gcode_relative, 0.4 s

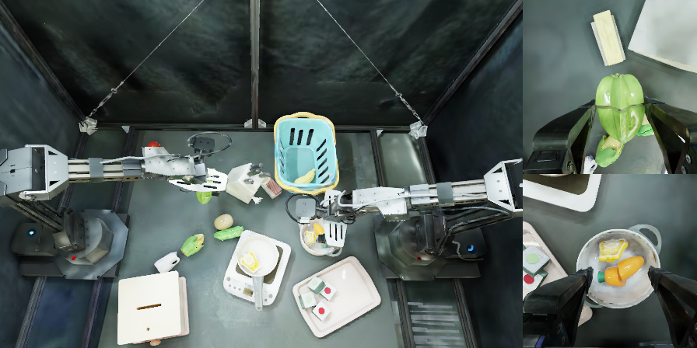R 30 -190 100, 2 28 -96, 100 -8 -1, 60. L 138 137 115, 22 -5 -98, -15 -99 2, 49. Camera -254 -9 1002, 45 -2 -89, 0 -100 2

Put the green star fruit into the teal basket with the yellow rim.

T1 G91 G1 X0.0 Y0.0 Z0.0 A0.0 B0.0 C0.0 S60.0
T2 G91 G1 X57.7 Y-46.7 Z52.6 A0.0 B-5.9 C-14.6 S4.9
